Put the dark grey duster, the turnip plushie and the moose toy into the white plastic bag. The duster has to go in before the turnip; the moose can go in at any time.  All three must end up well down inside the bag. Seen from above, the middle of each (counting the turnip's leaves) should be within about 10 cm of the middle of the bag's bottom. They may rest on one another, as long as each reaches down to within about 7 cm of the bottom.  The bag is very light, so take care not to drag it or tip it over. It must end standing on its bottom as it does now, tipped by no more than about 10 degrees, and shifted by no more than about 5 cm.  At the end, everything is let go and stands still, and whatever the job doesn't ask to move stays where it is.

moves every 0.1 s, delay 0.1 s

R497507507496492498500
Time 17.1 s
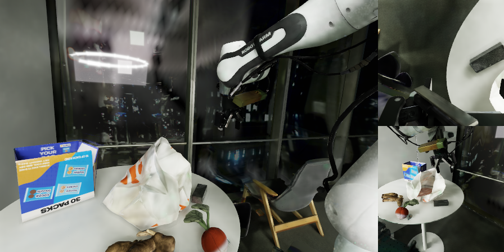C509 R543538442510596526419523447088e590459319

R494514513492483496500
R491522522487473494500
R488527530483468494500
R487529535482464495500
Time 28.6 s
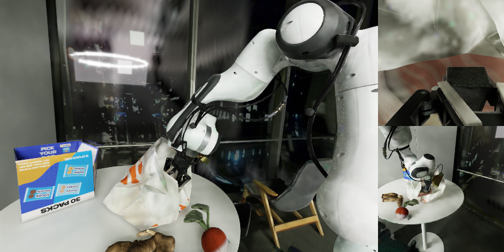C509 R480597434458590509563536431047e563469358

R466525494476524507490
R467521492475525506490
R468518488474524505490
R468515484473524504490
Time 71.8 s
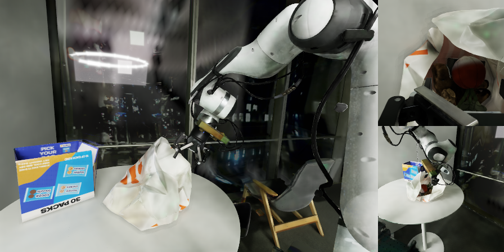C509 R496568427455585472417448478087e571463347

R551466471517471502500
R544471473514475501500
R538477475511479501500
R528487479507485501500
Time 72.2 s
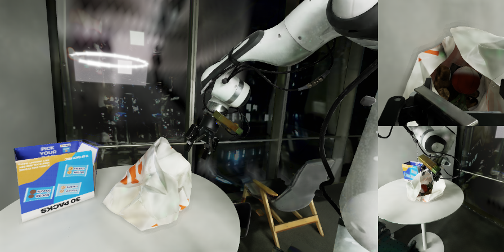C509 R507558423461589477426454451087e581460338

R521494482504490500500
R516500485501493500500
R513502487500494500500
R512503489500495500500
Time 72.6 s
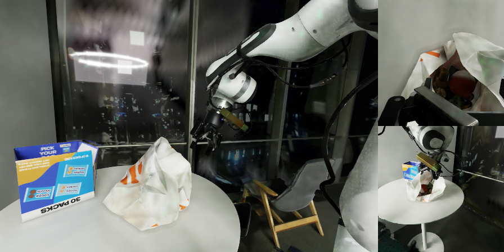C509 R510555421461590479430456444087e586459333

R511502490500495499500
R510500491500496500500
R507498493
R504498495
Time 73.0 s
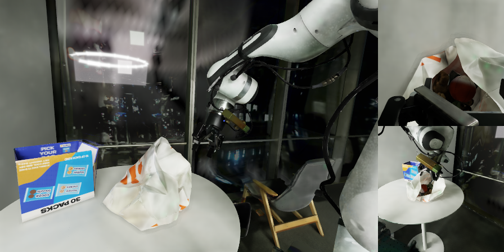C509 R512556419463590477432457441087e586459333

R502498497
hold
hold
R498501501
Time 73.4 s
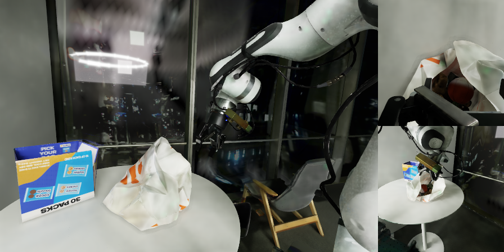C509 R513556418462590477433456441087e588459331

R498502502
R498501502
R498501502
R499501502
R499501502
R499501503
R499501502
R499501502
R499501502
R499501502
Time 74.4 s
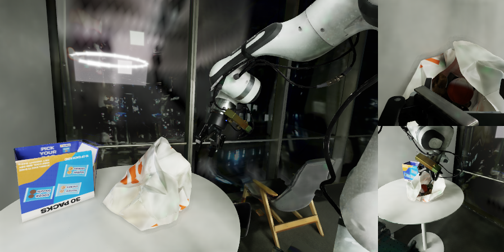C509 R513556418462590477433456440087e588459331

R498500502
R498499502
R498499502
R499499502
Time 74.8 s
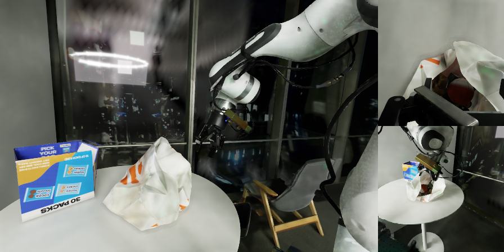C509 R513556418463590477433456440087e588459331

hold
hold
hold
hold
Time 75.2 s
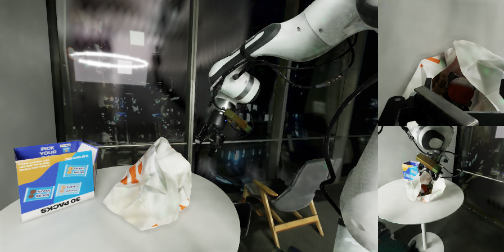C509 R513556418463590477433456440087e588459332

hold
hold
hold
hold
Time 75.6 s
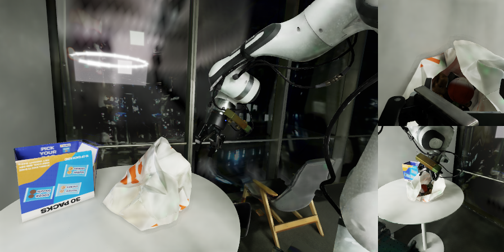C509 R513556418463590477432456440087e588459332

hold
hold
hold
hold
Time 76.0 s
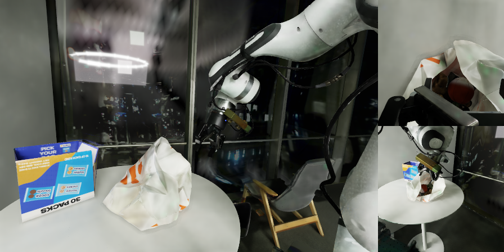C509 R513556418463590477432456441087e588459332

hold
hold
hold
hold
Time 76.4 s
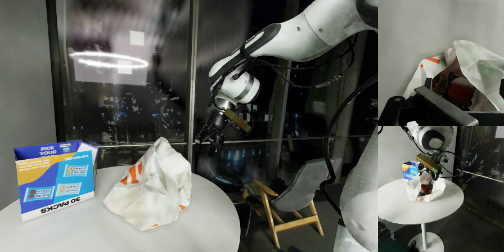C509 R513556418463590477432456441087e588459332

done
